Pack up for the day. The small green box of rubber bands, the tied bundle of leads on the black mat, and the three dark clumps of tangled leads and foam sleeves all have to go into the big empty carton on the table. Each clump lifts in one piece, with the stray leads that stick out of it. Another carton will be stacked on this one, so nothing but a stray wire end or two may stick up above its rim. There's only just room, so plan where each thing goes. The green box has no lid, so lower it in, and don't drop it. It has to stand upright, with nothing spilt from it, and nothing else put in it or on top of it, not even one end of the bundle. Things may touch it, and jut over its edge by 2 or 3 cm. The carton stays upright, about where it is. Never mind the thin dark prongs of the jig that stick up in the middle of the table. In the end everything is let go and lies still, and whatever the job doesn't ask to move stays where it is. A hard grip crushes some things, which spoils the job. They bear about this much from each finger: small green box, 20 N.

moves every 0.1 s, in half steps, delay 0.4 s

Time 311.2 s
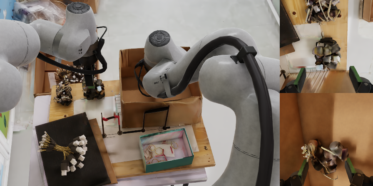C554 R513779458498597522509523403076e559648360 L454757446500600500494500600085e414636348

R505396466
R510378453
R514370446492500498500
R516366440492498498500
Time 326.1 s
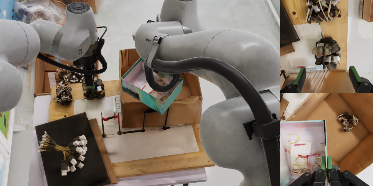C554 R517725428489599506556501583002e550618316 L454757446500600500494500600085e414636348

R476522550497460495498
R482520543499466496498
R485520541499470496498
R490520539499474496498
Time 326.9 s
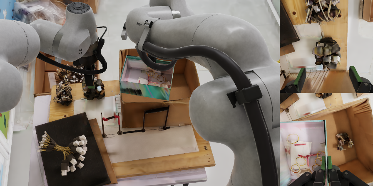C554 R508726439487599501517501599002e548623329 L454757446500600500494500600085e414636348

R500520531500484494498
R500520531500484494498
R503520528498490493498
R506520524498494493498
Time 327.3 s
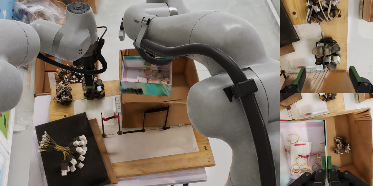C554 R506726441487599500506501600002e547624332 L454757446500600500494500600085e414636348

R508520523500498494498
R509520521
R509520519
R509518519
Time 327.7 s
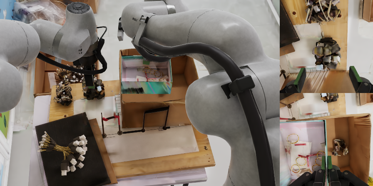C554 R505727443487599499499501600002e547625334 L454757446500600500494500600085e414636348

R508518517
R505512514
R502506509
hold
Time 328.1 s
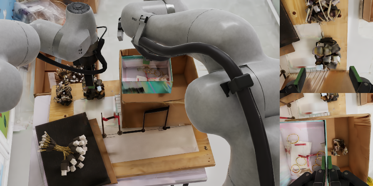C554 R505727444488599499498501600002e547626335 L454757446500600500494500600085e414636348

hold
R499496498
R501498496
R503498495
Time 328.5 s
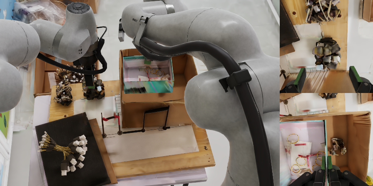C554 R506729446490599498498502600002e547627337 L454757446500600500494500600085e414636348

R503498495
R503498495
R503498495
R503498495
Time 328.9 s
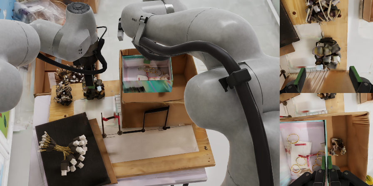C554 R506729446490599498499501600002e547627338 L454757446500600500494500600085e414636349

R503498495
R505520497496500501498 L499522502
R507542498492502500498 L498542501500502500500
R507572498492502500498 L498554501
R504596501492500500498 L501562502
R499582504 L501552502
R497588510 L501536504
R497590512 L501522504
R497574512 L500514506
R495584509 L500512506
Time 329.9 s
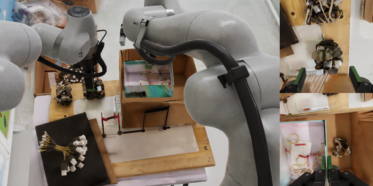C554 R507737444490599494500506600002e547629340 L453762446500600499494501600085e415637350

R494590507 L501512504
R494576507 L501512504
R493584504 L502510501500500500460
R491590504 L500506500500500500460
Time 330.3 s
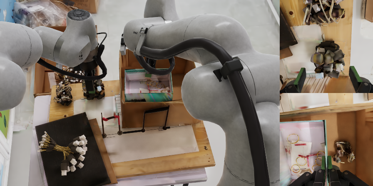C554 R507748444490599493500507600002e547632345 L453764446500600499494501600085e415639351

R491574504 L500500500500498500460
R491570504 L499498502500498500460
R490562506 L500496500500498500460
R490556506 L500496500500498500460
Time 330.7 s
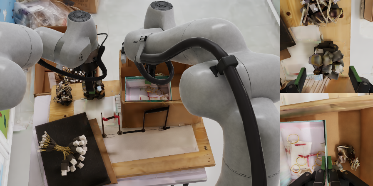C554 R507758444490599493500507600002e546636349 L453766446500600500495500600079e415639352

R490554506 L500496500500498500460
R492540506 L500480500
R492528506 L500464500
R492518506 L500444500
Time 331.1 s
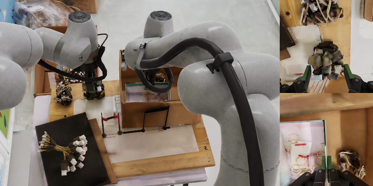C554 R507767444490599493500507600002e546639352 L453766447500600500496500600066e414639352

R492512508 L499430498
R492512508 L500424492
R492512506 L501434488
R495510505 L502442484
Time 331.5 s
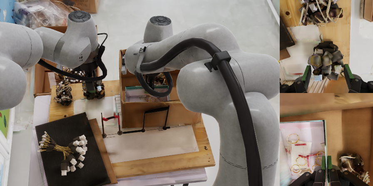C554 R507772444490599493499507600002e546641354 L453765447500600500495500600066e415639352

R499508504 L502452484494502498490
R499504504 L502458484493502496490
R499504504 L502462484493502496490
R499504504 L502462484493504496490
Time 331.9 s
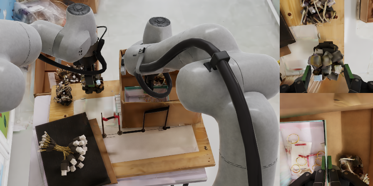C554 R506772444490599494499506600002e545642354 L453758449499600502494498600066e415636349

R499504504 L502462486495504497490
R499504502 L504460486495504497490
R499504502 L504466486495504497490
R500504500 L502472484493504496490
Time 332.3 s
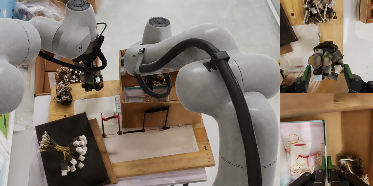C554 R506773444490599494499506600002e545642354 L453754448499600502493498600066e416635347

L502478484493504496490
L502480484493504496490
L504482486493504496490
L504482486495506497490
